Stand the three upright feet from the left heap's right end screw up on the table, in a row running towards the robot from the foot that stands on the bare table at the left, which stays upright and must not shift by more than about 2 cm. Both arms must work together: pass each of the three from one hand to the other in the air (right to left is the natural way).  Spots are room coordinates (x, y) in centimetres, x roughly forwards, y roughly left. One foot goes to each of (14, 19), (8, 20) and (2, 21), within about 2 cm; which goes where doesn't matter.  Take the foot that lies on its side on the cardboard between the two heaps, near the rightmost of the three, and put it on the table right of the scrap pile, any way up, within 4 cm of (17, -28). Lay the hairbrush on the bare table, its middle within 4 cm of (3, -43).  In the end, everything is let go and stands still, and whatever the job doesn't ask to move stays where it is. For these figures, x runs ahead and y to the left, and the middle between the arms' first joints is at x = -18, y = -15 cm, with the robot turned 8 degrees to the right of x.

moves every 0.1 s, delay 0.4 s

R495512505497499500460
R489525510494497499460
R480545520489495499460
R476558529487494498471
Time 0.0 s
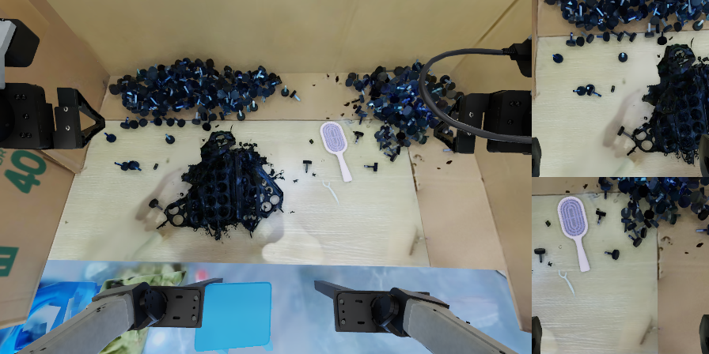C570 R573582297500591542600502497098 L428578299501587549600500497098

R475565535486494497480
R475567538487495497494
R474566539488495496500
R473567539488495496500
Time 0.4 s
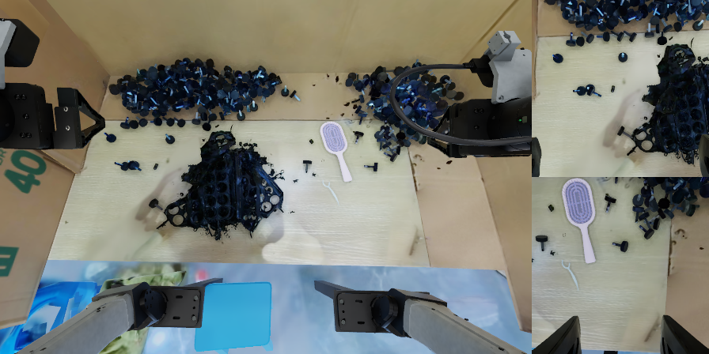C570 R568591299497594533600502503043 L428578299501587549600500497098

R474564536488495497500
R476561533489495497500
R481544528493496498500
R485529526497497498500
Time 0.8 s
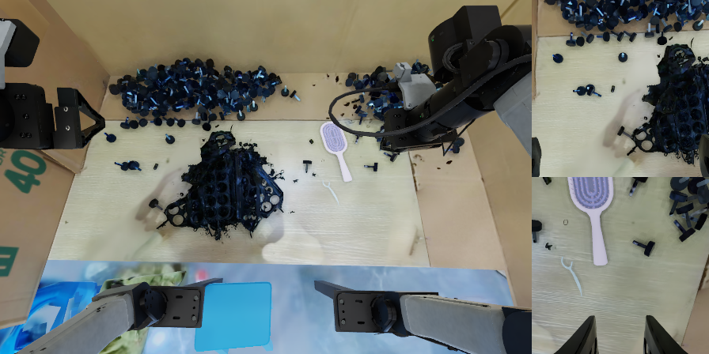C570 R558614308497599513599501513031 L428578299501587549600500497098

R492511518
R496502511
R499498505
R500498504
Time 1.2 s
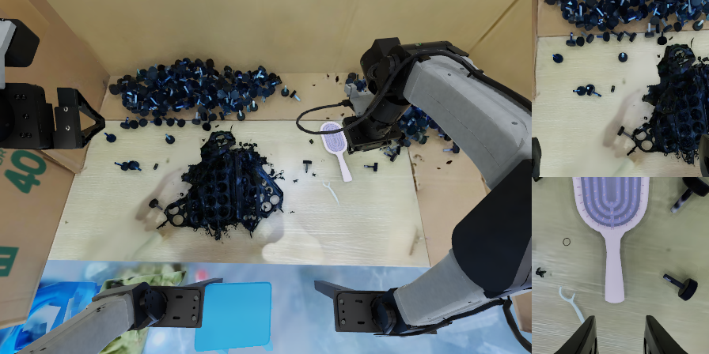C570 R551635316499600497598501520031 L428578299501587549600500497098

R500498503
R499498503
R499499502
hold
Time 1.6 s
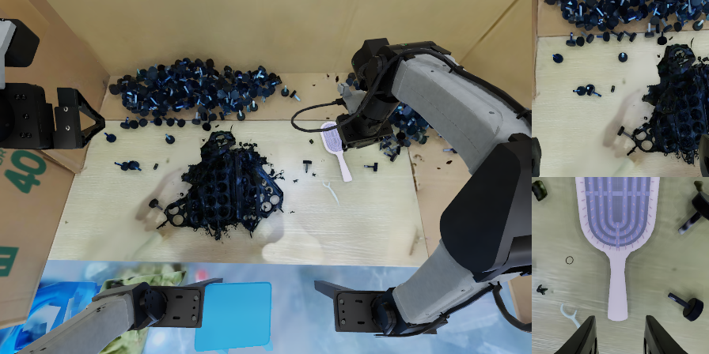C570 R549637318500600497598501521031 L428578299501587549600500497098

hold
R501502499
hold
hold
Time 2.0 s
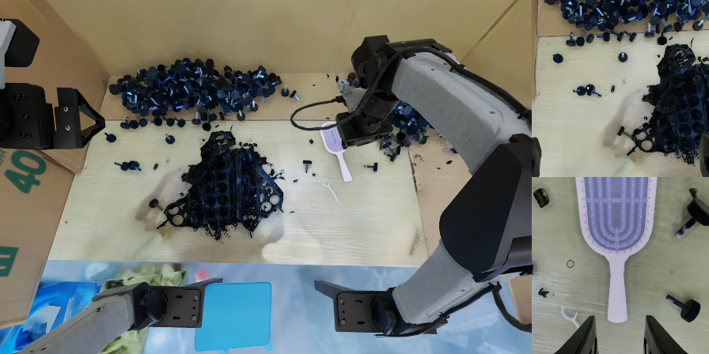C570 R549636320500600499598500520031 L428578299501587549600500497098

hold
hold
R500510499
R499520499
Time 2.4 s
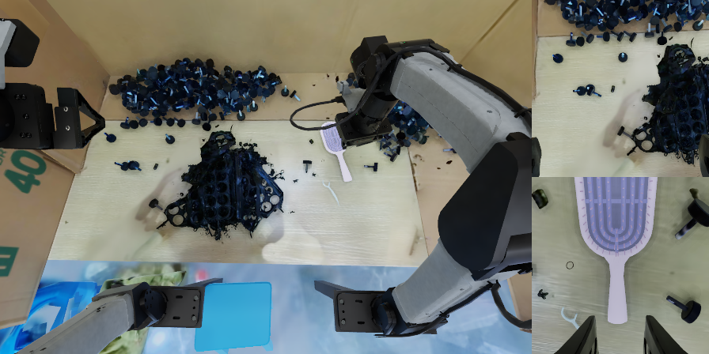C570 R549637320501600498598500520031 L428578299501587549600500497098

R499530497499501500500
R498537496
R498534498
R498528500
R498523501
R499521501
R499520500
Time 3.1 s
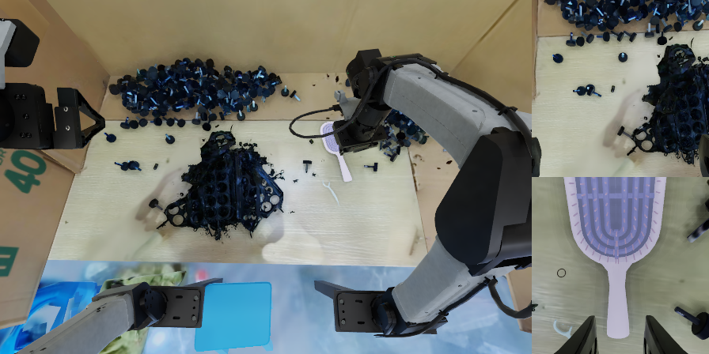C570 R549644318501600496598500519031 L428578299501587549600500497098

R499519499
R499514498
R499509497
R499506497
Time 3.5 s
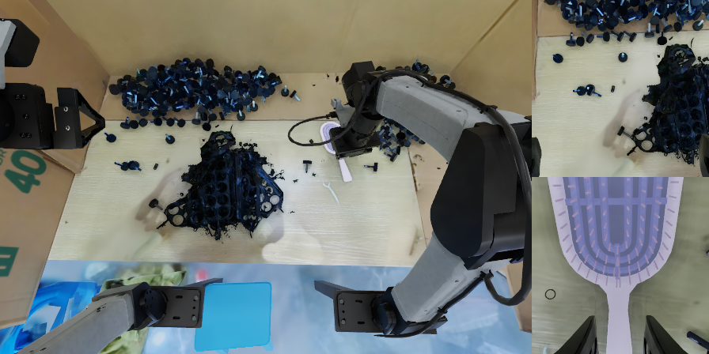C570 R549651319501600497598500519031 L428578299501587549600500497098

R500506496
R500506495
R500506495
R500504495
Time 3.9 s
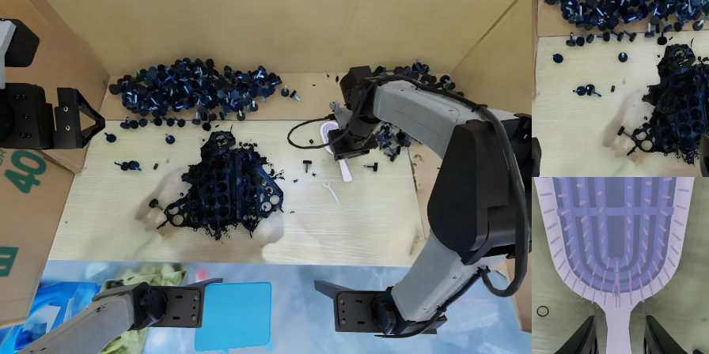C570 R549654319501600498598500519031 L428578299501587549600500497098

R500502498
hold
hold
hold
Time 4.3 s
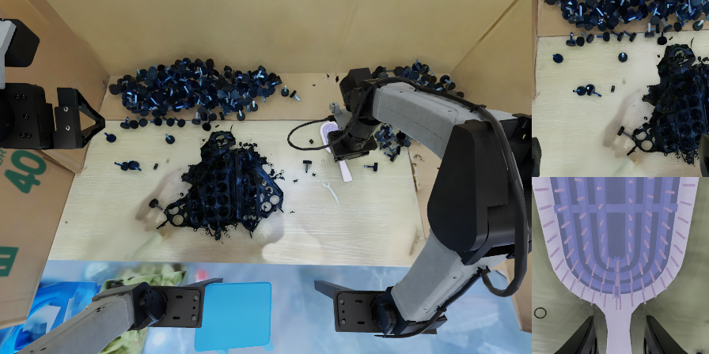C570 R549655319501600497598500519031 L428578299501587549600500497098

hold
R500500499500501500470
R500500499500501500470
R499500499500500500486
R500500499500500500486
R500500499500500500486
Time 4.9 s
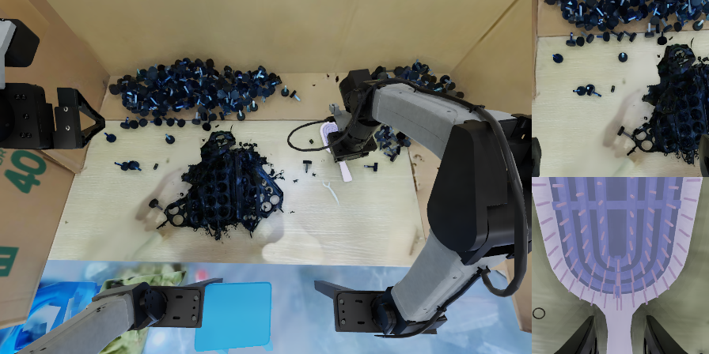C570 R549655318501600497598500519023 L428578299501587549600500497098

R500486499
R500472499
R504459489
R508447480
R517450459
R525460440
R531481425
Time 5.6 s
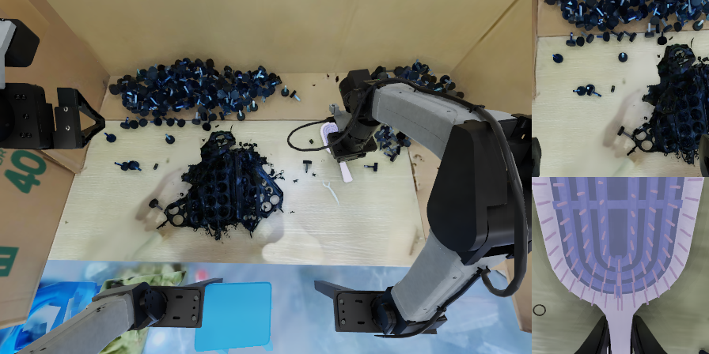C570 R549654317501600496598500519015 L428578299501587549600500497098

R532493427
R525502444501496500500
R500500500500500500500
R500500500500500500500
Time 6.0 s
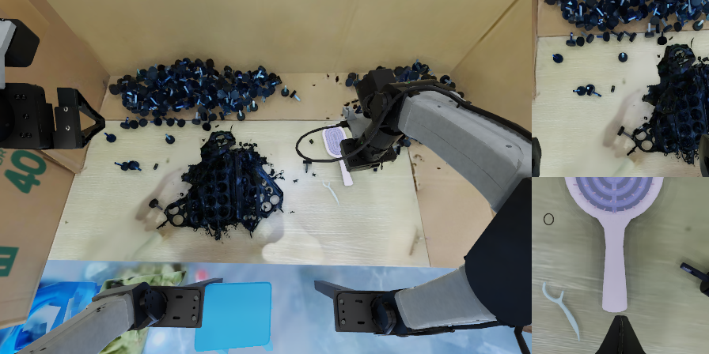C570 R553642304501600498598500517000 L428578299501587549600500497098

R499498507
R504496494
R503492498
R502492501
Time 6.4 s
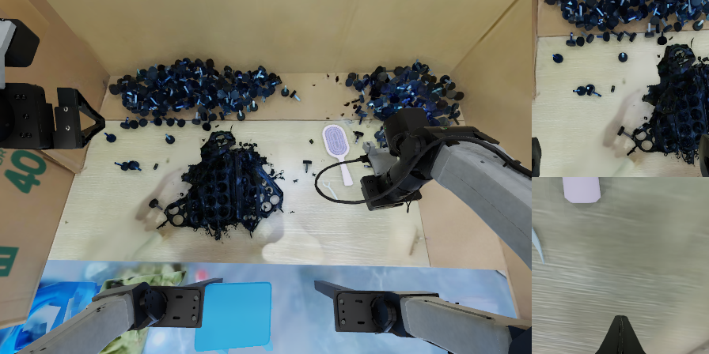C570 R559643287501600493599500516000 L428578299501587549600500497098

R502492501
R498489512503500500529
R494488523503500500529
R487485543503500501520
